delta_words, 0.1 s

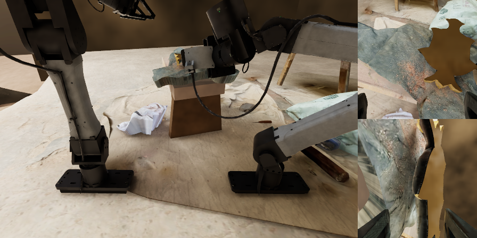R 89 115 597, -21 28 94, -16 -95 25, 52. L -102 -2 693, 81 46 36, 42 -4 -91, 88. Camera 425, 0 46 89, 100 1 0

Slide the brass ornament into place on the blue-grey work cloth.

R right 45 up 60 near 6 tipaway 3 cw 5 tipleft 6 open 15 L right 0 tipaway 0 close 1
